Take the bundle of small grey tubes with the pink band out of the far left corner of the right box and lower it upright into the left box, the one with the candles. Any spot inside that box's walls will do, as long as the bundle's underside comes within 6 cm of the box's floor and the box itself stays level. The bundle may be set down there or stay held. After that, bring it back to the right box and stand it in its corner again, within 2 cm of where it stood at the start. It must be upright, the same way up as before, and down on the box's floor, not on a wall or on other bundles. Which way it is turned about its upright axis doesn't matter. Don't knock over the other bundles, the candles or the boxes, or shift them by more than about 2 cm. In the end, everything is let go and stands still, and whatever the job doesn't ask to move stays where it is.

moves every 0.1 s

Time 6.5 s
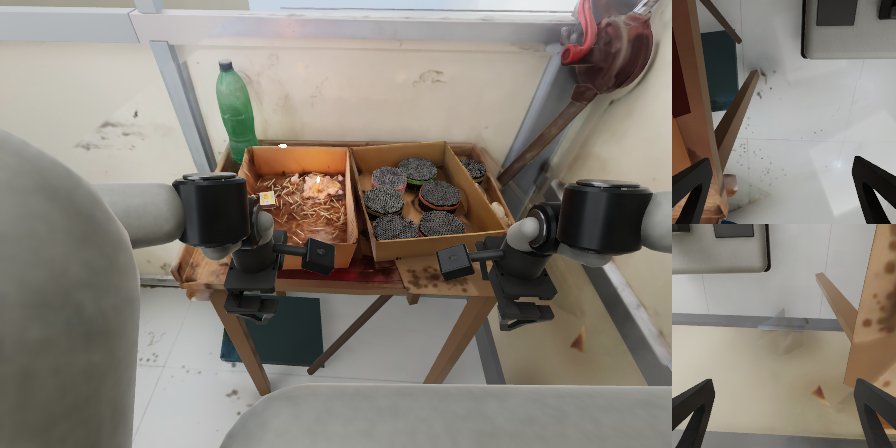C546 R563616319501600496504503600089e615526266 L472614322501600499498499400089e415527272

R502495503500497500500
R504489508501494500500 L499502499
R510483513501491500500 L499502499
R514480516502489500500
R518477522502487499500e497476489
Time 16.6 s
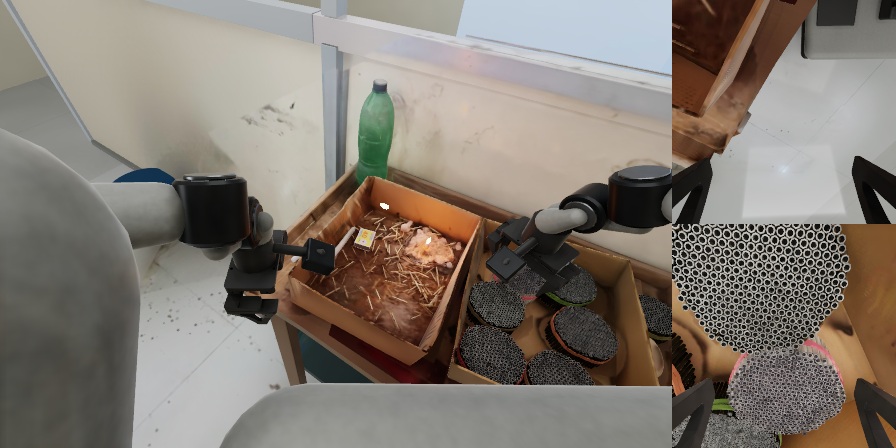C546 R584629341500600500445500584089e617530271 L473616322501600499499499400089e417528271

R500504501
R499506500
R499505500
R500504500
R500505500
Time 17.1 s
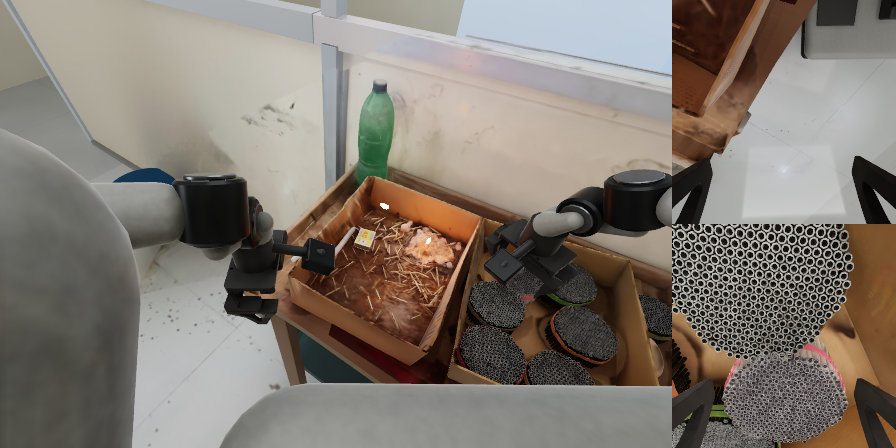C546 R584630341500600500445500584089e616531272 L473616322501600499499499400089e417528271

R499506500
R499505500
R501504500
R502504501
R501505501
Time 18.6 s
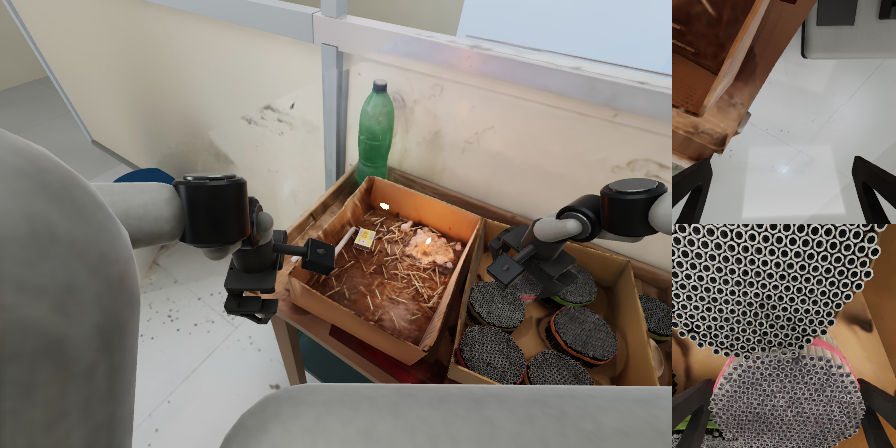C546 R588636343501600499446501584089e616535274 L473616322501600499499499400089e417528271

R502501503
R502501503
R500500502500499501460
R499500501500499501460
R499500500500499500460
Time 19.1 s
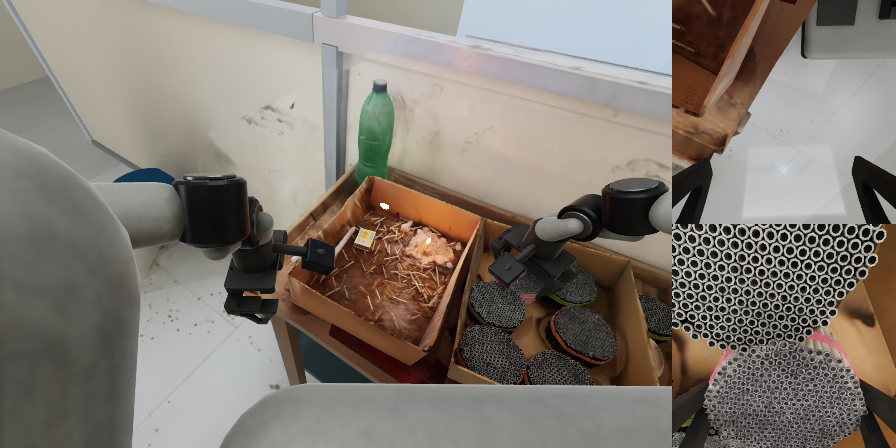C546 R589636344500600499445501584086e616535274 L473616322501600499499499400089e417528271

R499499500500499500460
R499499501500499500460
hold
hold
hold
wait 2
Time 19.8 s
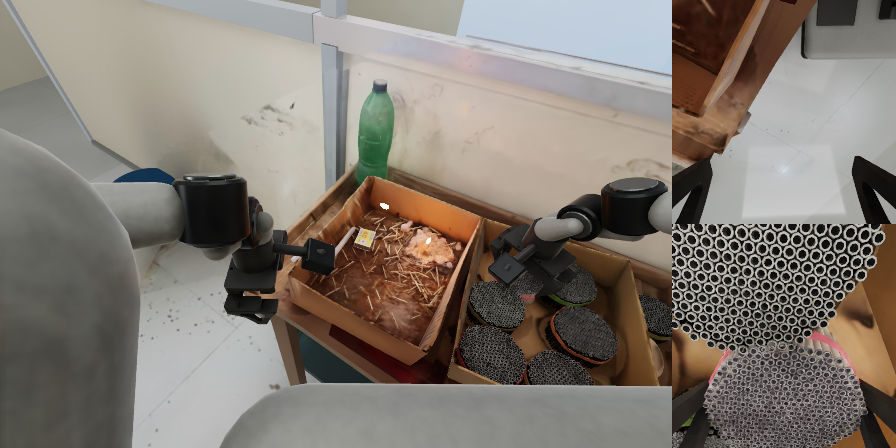C546 R589636344500600500445501583086e616535274 L473616322501600499499499400089e417528271

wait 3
R499498502
R499496503
R497490505
R497483507
R498473507
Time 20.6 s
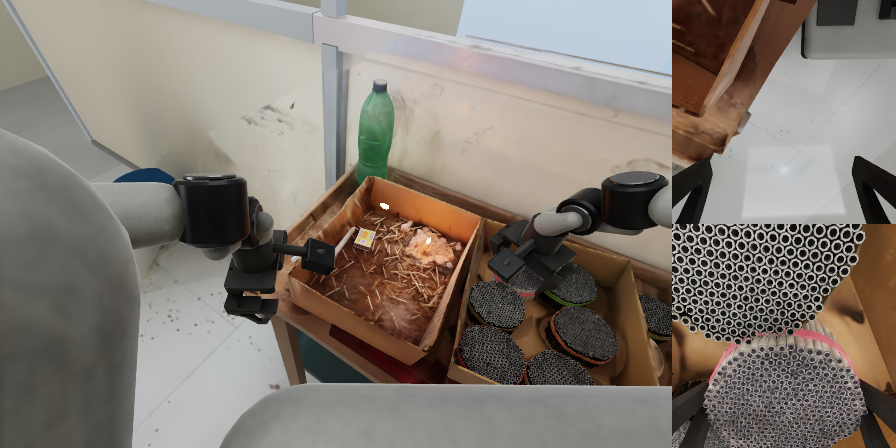C546 R588634345501600499445501583086e615535275 L473616322501600499499499400089e417528271

R498466506
R499459502
R502455500
R490451500
R480450500
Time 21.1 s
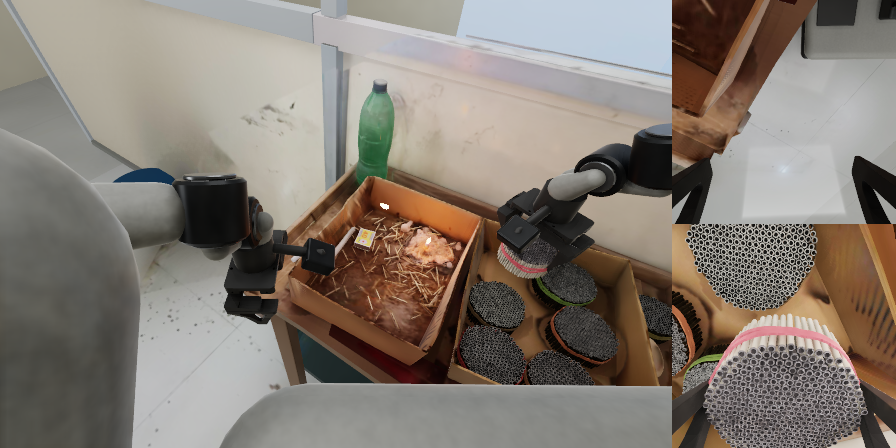C546 R584614345500600499444501583086e616525271 L473616322501600499499499400089e417528271

R462463502
R451477503
R443492502
R439498500
R440499501
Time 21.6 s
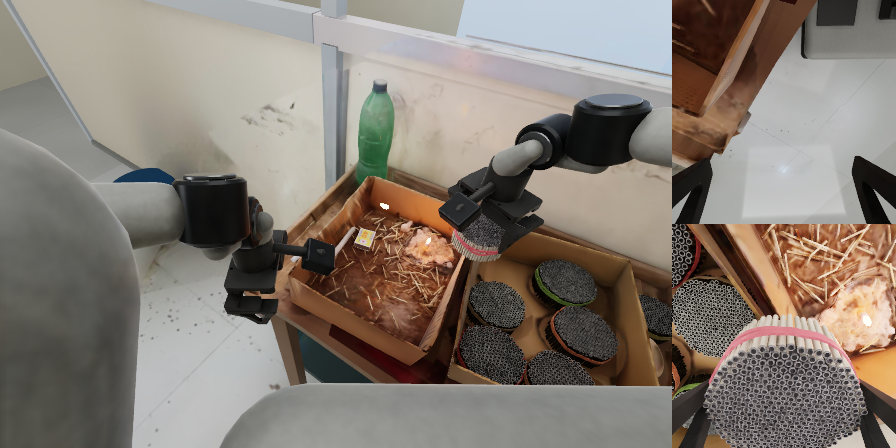C546 R559606347500600499446501584086e611526279 L473616322501600499499499400089e417528271

R441498502
R440499503
R440502502
R451515501
R462526502
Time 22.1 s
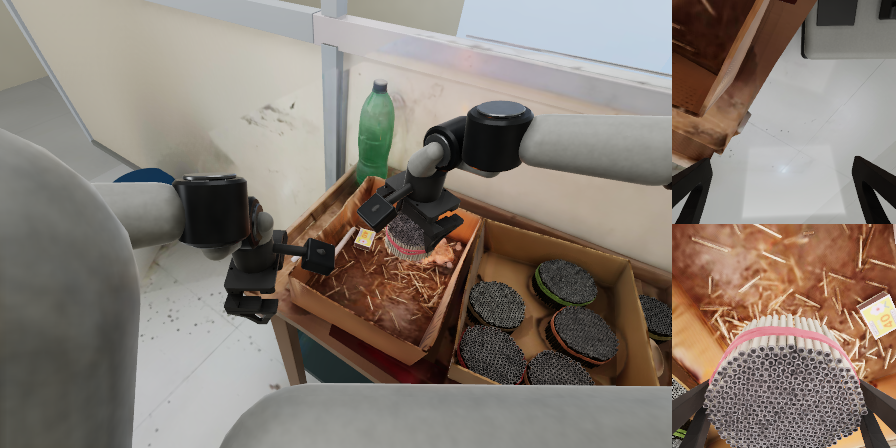C546 R532609349500600500444500583086e601534293 L473616322501600499499499400089e417528271

R480535501
R490538498
R496531499
R499526501
R499518501
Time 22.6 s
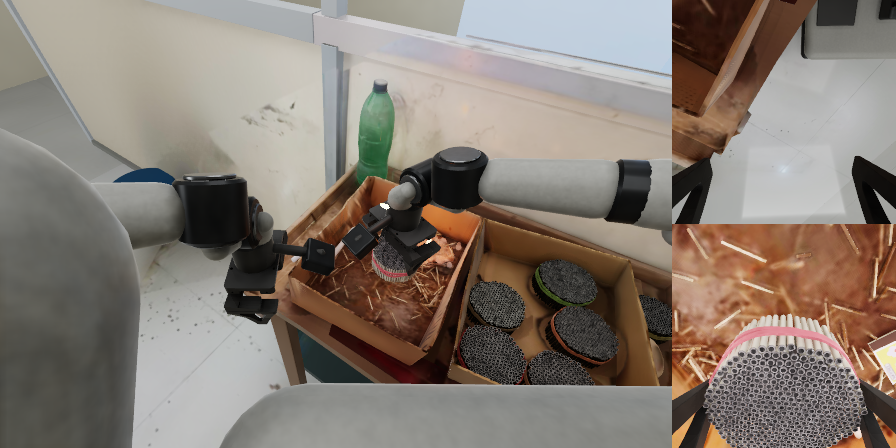C546 R528625348500600499445501583086e596543297 L473616322501600499499499400089e417528271

R499515500
R500508500
R500502501
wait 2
R500494501
R500489501
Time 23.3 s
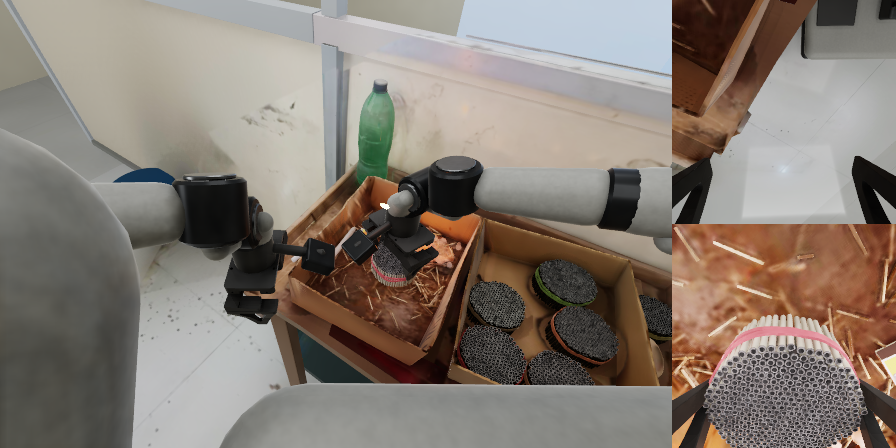C546 R528627348500600498445502583086e595545297 L473616322501600499499499400089e417528271

R500479501
R500472501
R505465501
R510462501
R525464500
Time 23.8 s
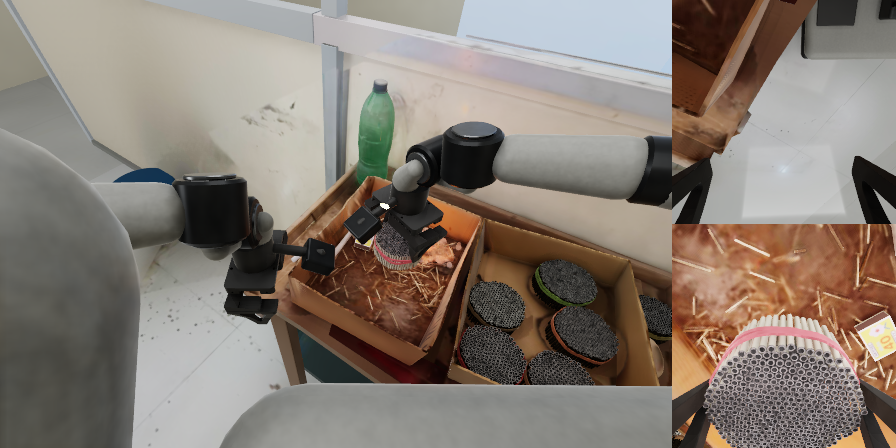C546 R530613349499600500444500583086e599537294 L473616322501600499499499400089e417528271

R537467499
R551480497
R556491497
R557498496
R555498497
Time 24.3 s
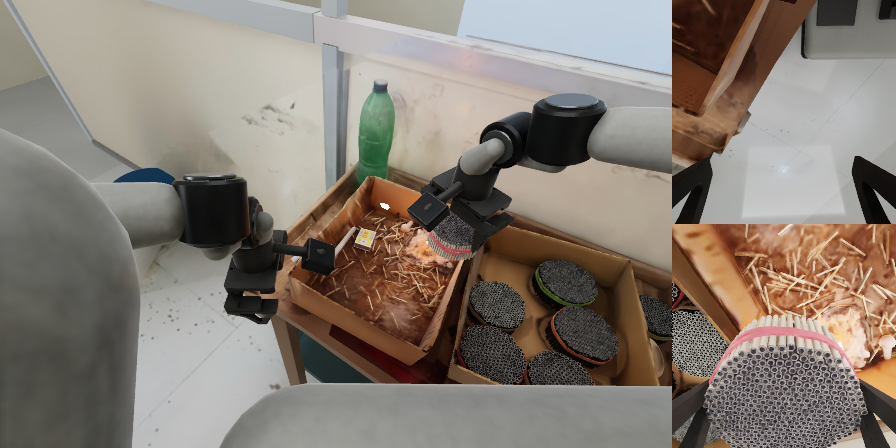C546 R554606347501600499444501583086e610527282 L473616322501600499499499400089e417528271

R554498497
R555500497
R556504498
R556507498
R545518499
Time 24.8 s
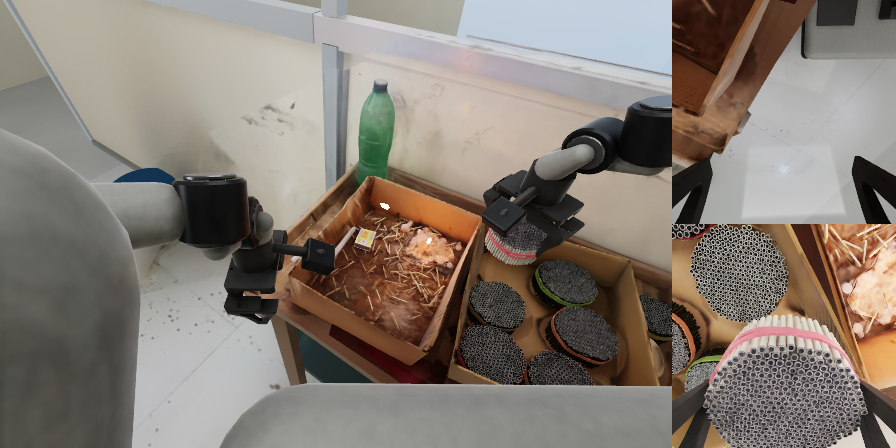C546 R579608346500600499444501583086e615523271 L473616322501600499499499400089e417528271

R535527500
R520531501
R509531501
R501525502
R499520502
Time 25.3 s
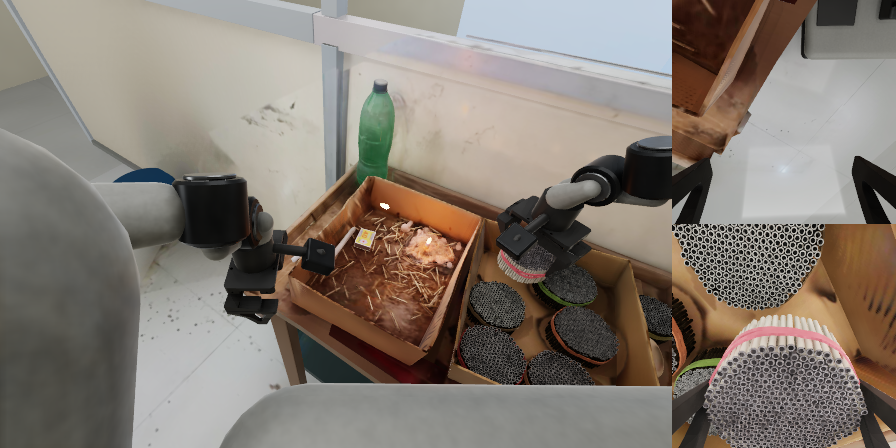C546 R587622346500600499445501583086e616528272 L473616322501600499499499400089e417528271

R500513501
R501509500
R500504501
R501502501
hold
